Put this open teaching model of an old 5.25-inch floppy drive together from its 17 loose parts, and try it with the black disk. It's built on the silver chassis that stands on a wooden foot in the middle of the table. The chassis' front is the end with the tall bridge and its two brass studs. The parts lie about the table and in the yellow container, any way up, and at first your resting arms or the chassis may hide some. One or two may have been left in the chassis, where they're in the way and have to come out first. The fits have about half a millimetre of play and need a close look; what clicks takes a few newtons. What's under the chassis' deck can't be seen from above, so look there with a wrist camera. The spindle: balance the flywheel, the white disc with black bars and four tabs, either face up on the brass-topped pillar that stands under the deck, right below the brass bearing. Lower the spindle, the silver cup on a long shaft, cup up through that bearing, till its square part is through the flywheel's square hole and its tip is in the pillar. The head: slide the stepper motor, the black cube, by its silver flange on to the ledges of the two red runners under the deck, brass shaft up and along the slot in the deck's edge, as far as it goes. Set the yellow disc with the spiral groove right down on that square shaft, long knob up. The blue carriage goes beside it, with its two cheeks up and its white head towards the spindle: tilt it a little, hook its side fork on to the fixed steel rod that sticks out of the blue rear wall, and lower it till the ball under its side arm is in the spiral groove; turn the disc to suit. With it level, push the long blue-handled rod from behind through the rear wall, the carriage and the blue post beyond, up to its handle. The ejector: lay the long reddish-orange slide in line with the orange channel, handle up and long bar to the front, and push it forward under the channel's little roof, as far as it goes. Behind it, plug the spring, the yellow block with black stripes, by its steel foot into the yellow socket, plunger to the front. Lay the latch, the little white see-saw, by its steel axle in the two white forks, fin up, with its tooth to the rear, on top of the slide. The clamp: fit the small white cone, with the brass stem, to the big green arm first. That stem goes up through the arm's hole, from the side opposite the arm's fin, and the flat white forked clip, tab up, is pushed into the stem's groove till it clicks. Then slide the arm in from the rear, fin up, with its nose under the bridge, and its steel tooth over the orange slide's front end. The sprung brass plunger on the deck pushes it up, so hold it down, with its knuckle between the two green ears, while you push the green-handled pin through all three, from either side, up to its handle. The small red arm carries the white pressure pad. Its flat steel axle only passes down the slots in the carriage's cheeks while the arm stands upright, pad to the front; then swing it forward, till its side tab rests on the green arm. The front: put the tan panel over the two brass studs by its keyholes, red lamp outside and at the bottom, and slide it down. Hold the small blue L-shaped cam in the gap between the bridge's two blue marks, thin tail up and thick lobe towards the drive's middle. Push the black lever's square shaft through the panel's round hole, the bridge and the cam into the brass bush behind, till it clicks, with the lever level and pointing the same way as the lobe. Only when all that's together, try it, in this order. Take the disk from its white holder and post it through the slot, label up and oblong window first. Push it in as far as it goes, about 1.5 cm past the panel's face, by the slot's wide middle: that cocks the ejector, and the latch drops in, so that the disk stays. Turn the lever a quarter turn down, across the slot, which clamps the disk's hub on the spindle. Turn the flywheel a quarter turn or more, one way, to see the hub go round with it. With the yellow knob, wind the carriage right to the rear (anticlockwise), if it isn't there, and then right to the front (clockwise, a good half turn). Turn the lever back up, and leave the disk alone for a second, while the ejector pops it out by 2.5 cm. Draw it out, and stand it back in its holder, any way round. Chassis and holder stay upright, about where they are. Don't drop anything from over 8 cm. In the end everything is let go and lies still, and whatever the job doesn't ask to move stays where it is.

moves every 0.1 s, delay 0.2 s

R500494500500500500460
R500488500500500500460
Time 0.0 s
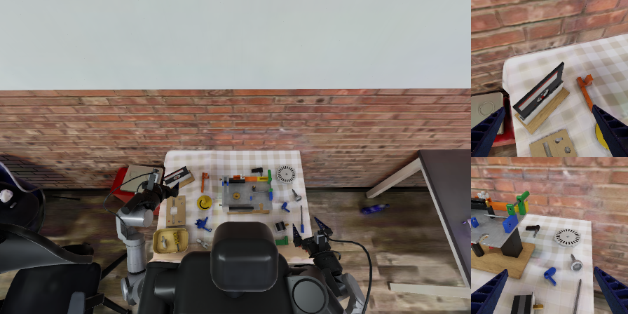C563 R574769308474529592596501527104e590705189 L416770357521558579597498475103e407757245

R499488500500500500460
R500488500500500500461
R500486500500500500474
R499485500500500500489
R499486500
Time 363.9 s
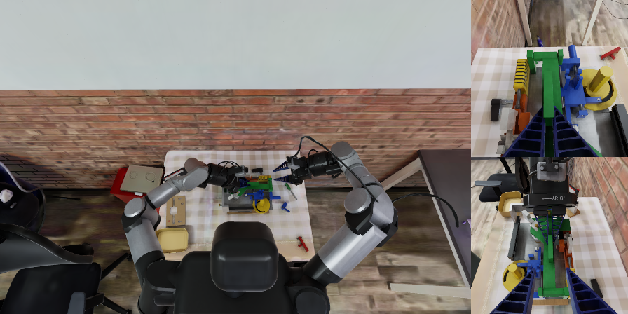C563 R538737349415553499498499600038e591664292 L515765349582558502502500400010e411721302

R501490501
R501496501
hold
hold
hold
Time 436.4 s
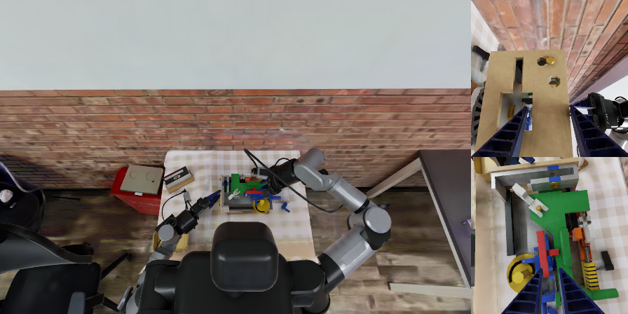C563 R525751342444583504509501600021e604693290 L480765340570500571500400500051e408756229

R512496507499505502500
R512496507499505502500
R513496507500504502500
R513496507500504502500
R513496507500505502500
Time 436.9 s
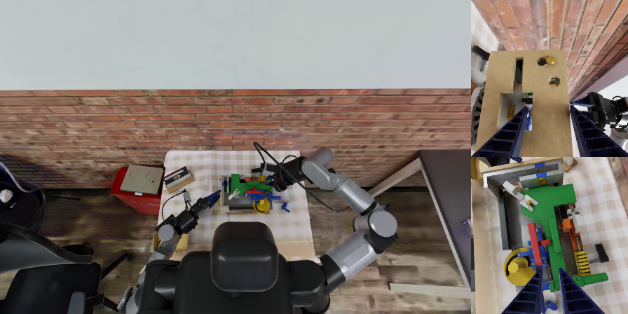C563 R532748346442581508516502599021e607691287 L480765340570500571500400500051e408756229

R509497505500504501500
R509500506499504501500
R510502508499505502500
R512503509500505502500
R512503509500505502500
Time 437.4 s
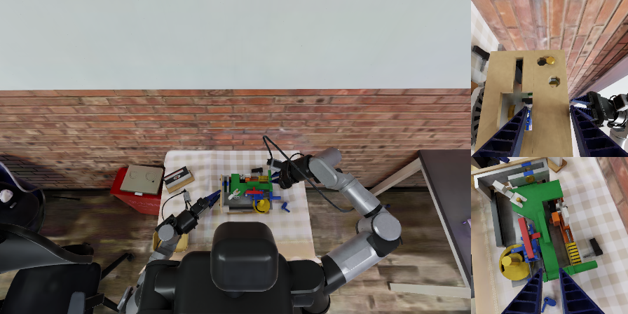C563 R537747349441580511523503597021e608690285 L480765340570500571500400500051e408756229

R512503509499506502500
R512503509499506503500
R510503508500505502500
R509506508500505502500
R508508509499505502500
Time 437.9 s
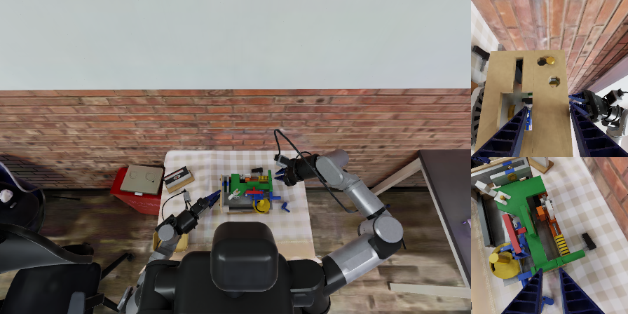C563 R543749353439578516532505595021e610691283 L480765340570500571500400500051e408756229

R509510509499505502500
R507511509500505502500
R507511508499505502500
R507511508499505502500
R506510508499505502500
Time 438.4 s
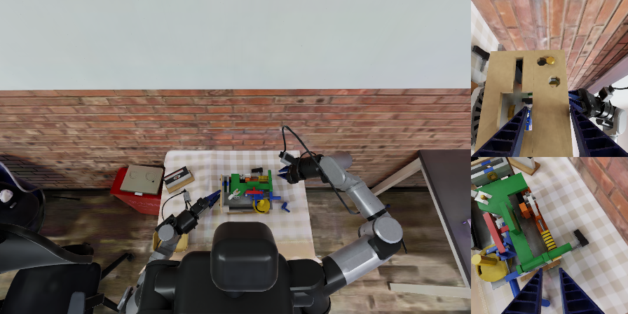C563 R547753358438576521540507591021e610693282 L480765340570500571500400500051e408756229

R505512507499505502500
R503513507499505502500
R503514506499504502500
R503514507500504502500
R504514507499505502500
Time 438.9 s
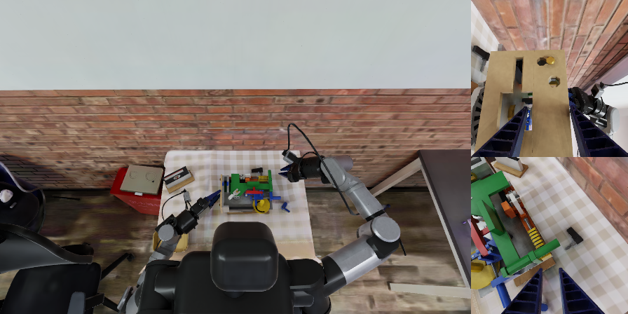C563 R549758362438574526547509588021e610696283 L480765340570500571500400500051e408756229

R503514506499505502500
R503514507499504502500
R503512505499503502500
R502511505499504502500
R501513505499504501500
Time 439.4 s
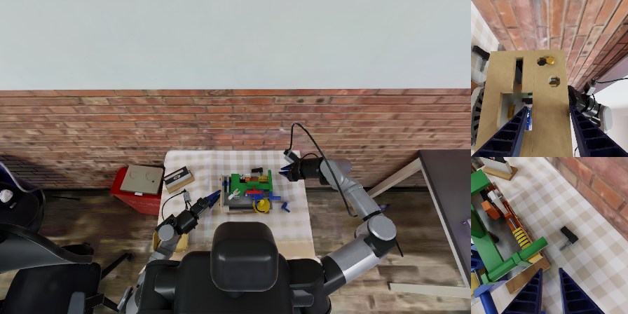C563 R551764366438572530553511584021e610700283 L480765340570500571500400500051e408756229

R501515505499504501500
R501515505500504502500
R501516505500504502500
R501516505499504502500
R501515505499504502500
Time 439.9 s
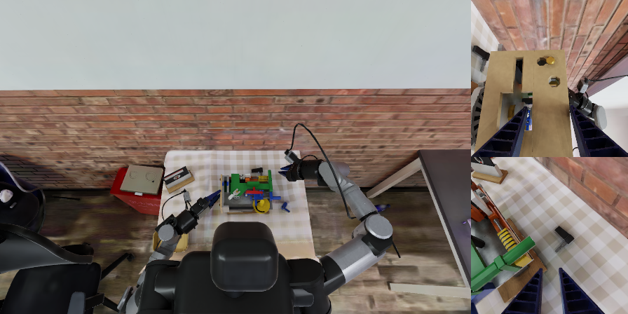C563 R551770369438570535559513580021e609703284 L480765340570500571500400500051e408756229

R501512504499504501500
R500512503499504501500
R499514504500504502500
R499517504499504502500
R499516503499504502500
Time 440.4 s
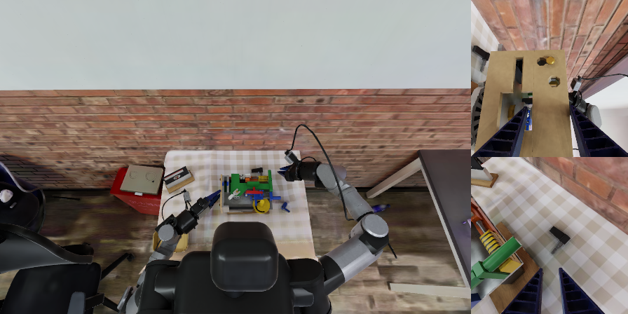C563 R551776372439569539564515575021e608707284 L480765340570500571500400500051e408756229

R499515504499504502500
R500516503499504501500
R500516504499504501500
R500513503499503501500
R499513502500504502500
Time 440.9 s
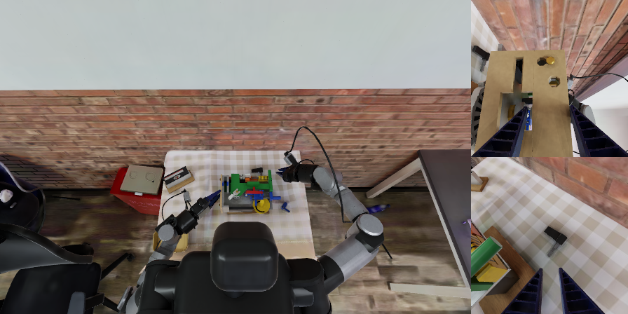C563 R551783374440568542569517571021e606711285 L480765340570500571500400500051e408756229

R498515502500504502500
R496517501499504502500
R497515503499505502500
R498516502499504502500
R498516501499504501500
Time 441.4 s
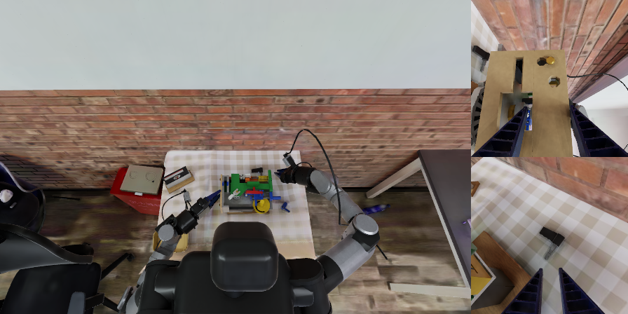C563 R550790376441566546573520565021e605715285 L480765340570500571500400500051e408756229

R498516502499505502500
R497512501500503502500
R497513500499504502500
R496513501499505502500
R495516499499505502500
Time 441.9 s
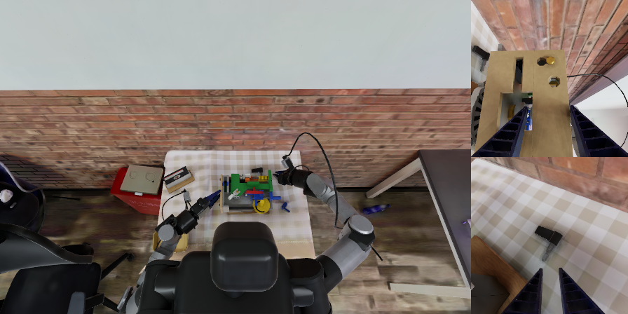C563 R549796377442564550577523560021e603720285 L480765340570500571500400500051e408756229

R495516498499505502500
R495516498499505502500
R494515498500504502500
R495514498500503501500
R497509498
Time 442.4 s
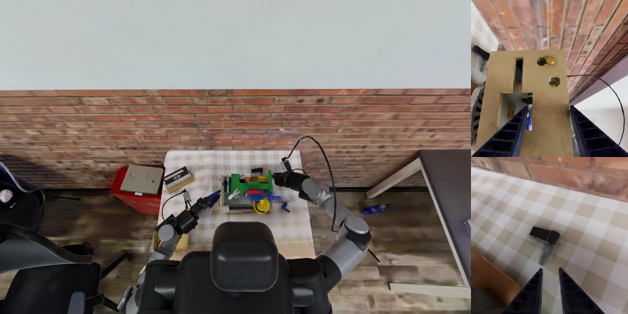C563 R546803377445563555581526552021e601723285 L480765340570500571500400500051e408756229

R497507499499503501500
R496508499499504502500
R493508497499503502500
R494508496
R494508496500502501500
